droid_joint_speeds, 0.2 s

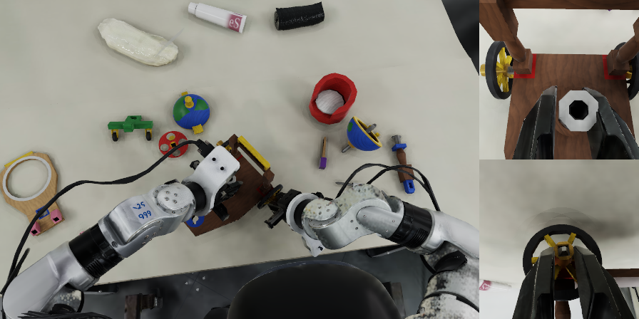R joints -53 -46 46 -27 -70 -54 58, 258 -38 50, 46 33 -83, -57 82 2, 14. L joints -66 67 -55 -21 -78 40 3, 296 31 87, 43 -63 -65, -83 -56 1, 20. Camera 94 49 686, 37 -5 -93, -13 -99 0

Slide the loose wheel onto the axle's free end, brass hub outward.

[0.07, -0.08, -0.03, -0.11, 0.01, 0.02, 0.01, 1.00, 0.00, 0.00, 0.00, 0.00, 0.00, 0.00, -0.01, 1.00]
